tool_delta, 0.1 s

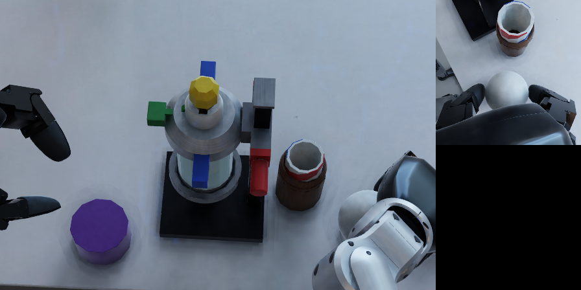R 154 821 345, -32 93 18, 51 1 86, 58, tips -17 40 128, -19 109 126, -50 35 57. L -132 648 308, 71 70 -8, 9 2 100, 36, tips 7 57 126, 9 101 133, 44 38 56. Camera 863, 0 89 46, 100 0 0

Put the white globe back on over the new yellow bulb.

R501499502501501499457 L500500500500500500506t500501500i500499500
